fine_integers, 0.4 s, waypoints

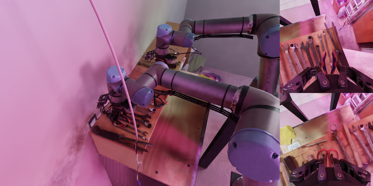R 619 -115 360, 0 0 -100, 41 91 0, 24. L 691 285 362, 3 -1 -100, 29 96 0, 59. Camera 405 698 1092, 27 -62 -74, -92 -40 0
61854,-11467,36042,6655,30698,16,2434,69082,28469,36183,4574,30727,-58,5896

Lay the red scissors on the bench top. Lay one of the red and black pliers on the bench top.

48250,-18509,35566,16568,26659,24,27,53015,24324,36454,14808,27365,-243,1866
